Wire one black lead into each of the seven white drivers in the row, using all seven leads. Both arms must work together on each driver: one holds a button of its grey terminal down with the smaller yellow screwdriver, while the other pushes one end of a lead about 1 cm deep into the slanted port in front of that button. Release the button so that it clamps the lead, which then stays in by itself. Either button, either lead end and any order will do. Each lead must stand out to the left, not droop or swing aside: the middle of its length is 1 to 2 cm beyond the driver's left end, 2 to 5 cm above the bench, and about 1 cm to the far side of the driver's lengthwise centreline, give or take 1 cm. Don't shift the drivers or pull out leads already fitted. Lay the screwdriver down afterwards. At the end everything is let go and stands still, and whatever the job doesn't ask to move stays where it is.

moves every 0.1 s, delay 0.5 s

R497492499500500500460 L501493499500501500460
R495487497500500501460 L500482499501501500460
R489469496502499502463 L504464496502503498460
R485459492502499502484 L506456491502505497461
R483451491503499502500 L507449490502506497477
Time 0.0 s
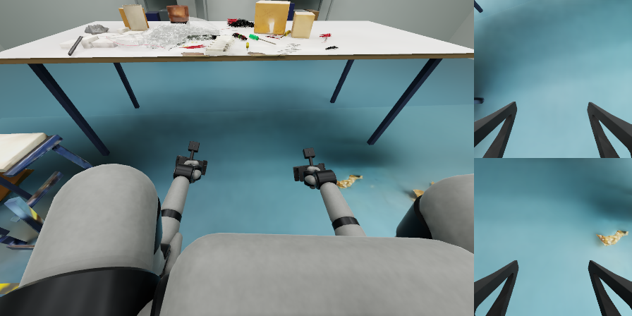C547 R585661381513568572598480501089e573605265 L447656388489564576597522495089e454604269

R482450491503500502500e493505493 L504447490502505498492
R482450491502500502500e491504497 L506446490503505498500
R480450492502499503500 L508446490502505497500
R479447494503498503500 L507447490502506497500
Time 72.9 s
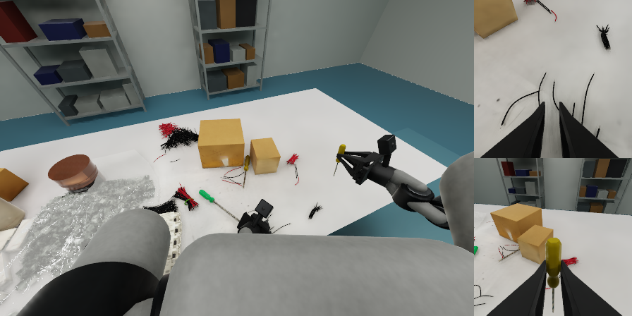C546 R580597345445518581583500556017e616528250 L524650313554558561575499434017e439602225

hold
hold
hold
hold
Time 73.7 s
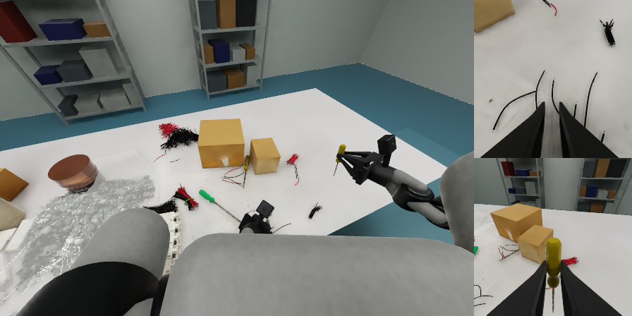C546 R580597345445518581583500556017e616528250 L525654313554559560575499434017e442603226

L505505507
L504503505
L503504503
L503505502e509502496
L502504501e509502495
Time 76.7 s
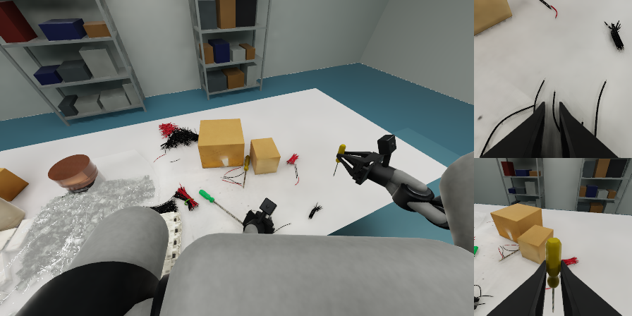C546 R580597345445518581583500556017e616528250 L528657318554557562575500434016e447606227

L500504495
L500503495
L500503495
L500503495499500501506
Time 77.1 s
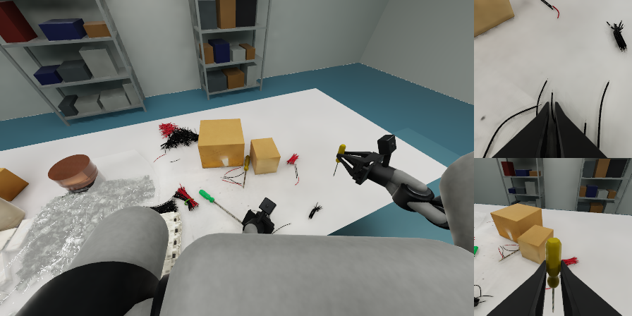C546 R580597345445518581583500556017e616528250 L528657319554557562575500434005e448606227

L500500495
L499498496
L498492497
L498486498
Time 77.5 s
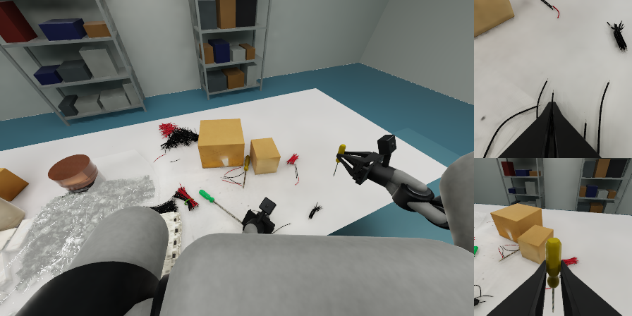C546 R580597345445518581583500556017e616528250 L528657319554557562575500434002e447606227

L494477498
L488469498
L486472500
L487482501
L488487502
L491485502
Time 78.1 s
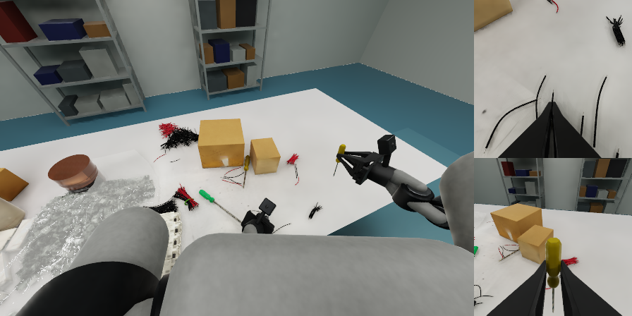C546 R580597345445518581583500556017e616528250 L526655316553560560575500434002e445605226

L492486503
L493487503
L494487504
L495486503
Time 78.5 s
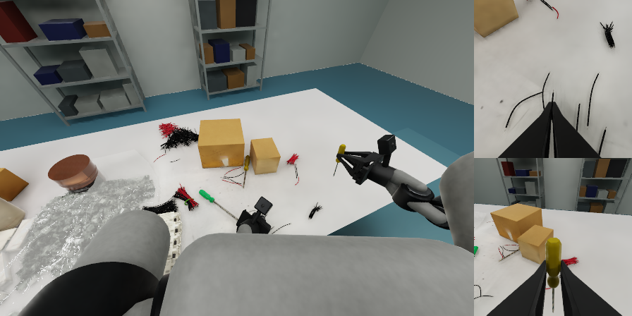C546 R580597345445518581583500556017e616528250 L522650314554560559575499433002e441603224

L496487504e490495505
L498488505e492496506
L498489507
L500488508503499499500
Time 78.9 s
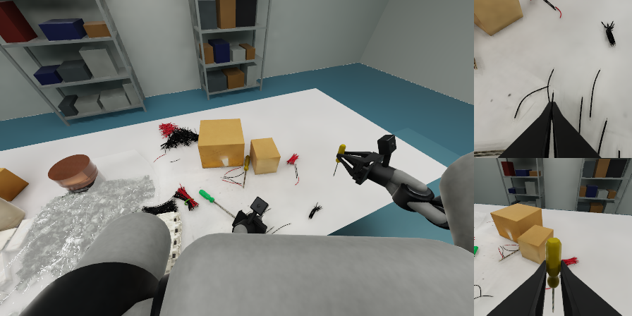C546 R580597345445518581583500556017e616528250 L519649313553560559575499434002e438601223

L500489507503499499500
L500488508503499498500
L501490506
L501494503
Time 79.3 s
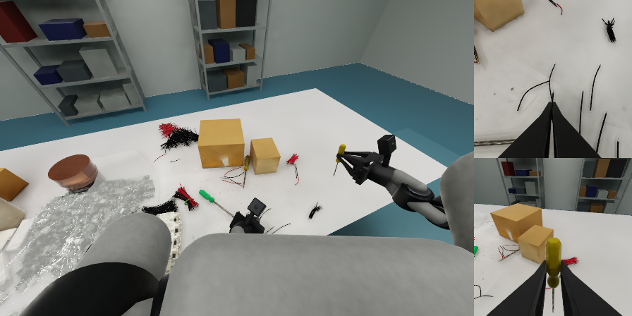C546 R580597345445518581583500556017e616528250 L517649312553561559575499434002e436600223

L500496502
L499497502
L500498501
hold
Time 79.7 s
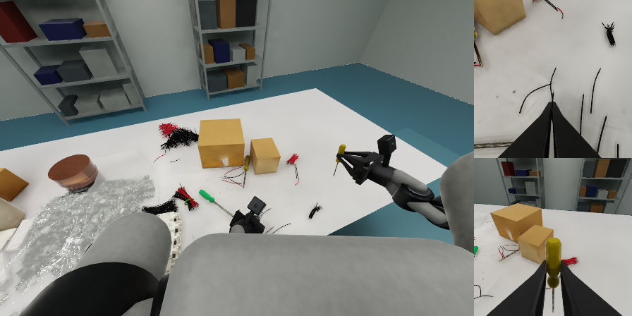C546 R580597345445518581583500556017e616528250 L517648313553560560575499434002e436600223

hold
L505503501
L510507501
L516515502
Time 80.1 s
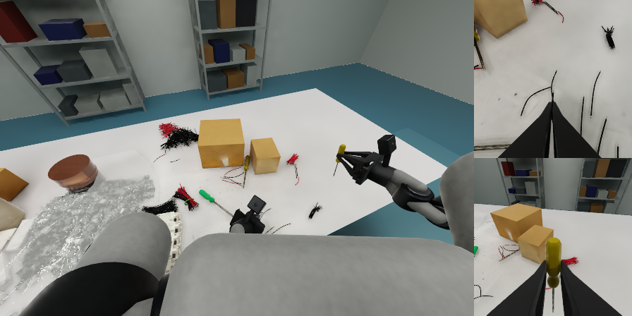C546 R580597345445518581583500556017e616528250 L517647314554559560575499434002e436600223

L517518503
L515515504
L510509504
L508509503
L506510503
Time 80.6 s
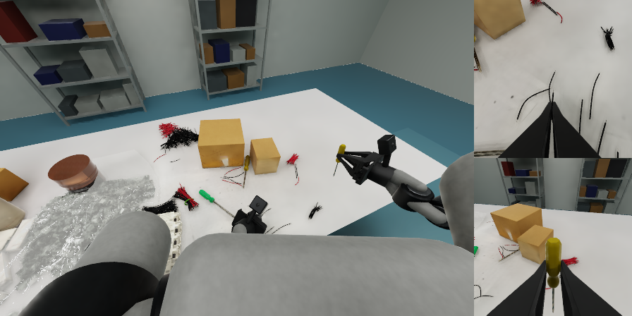C546 R580597345445518581583500556017e616528250 L521649314554559560575499434002e438601224

L506509502
L504504501500501501517
L503501499500501501517e505501497
L502502498499501500512e505500496
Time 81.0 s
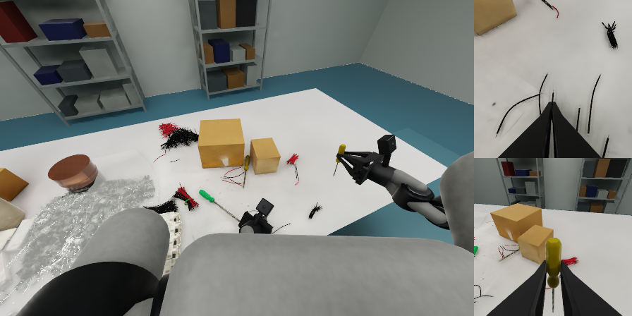C546 R580597345445518581583500556017e616528250 L525654316554558561576499434002e443604226

L502501497
L502502496
L501502497
L501502497
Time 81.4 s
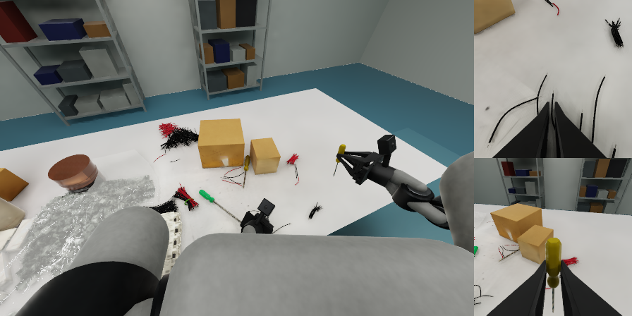C546 R580597345445518581583500556017e616528250 L526656317553558562576500435011e445605227

L498499496
L496495496
L496492496
L496494494
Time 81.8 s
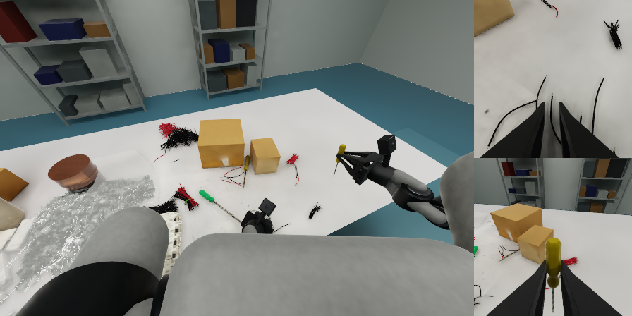C546 R580597345445518581583500556017e616528250 L527656317554558561575500434018e446605226

L497496495
L498498498
hold
hold
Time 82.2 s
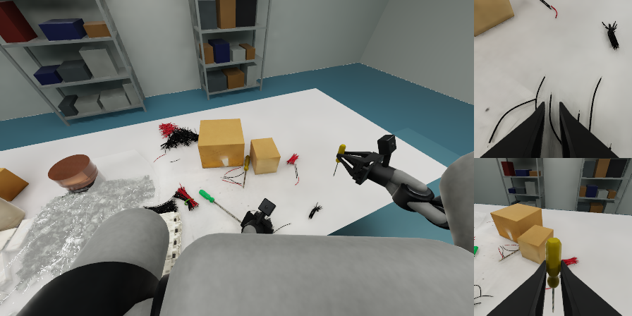C546 R580597345445518581583500556017e616528250 L526654316554558561575499434018e445605225

L496502497
L494504496
L494504495
L498502497
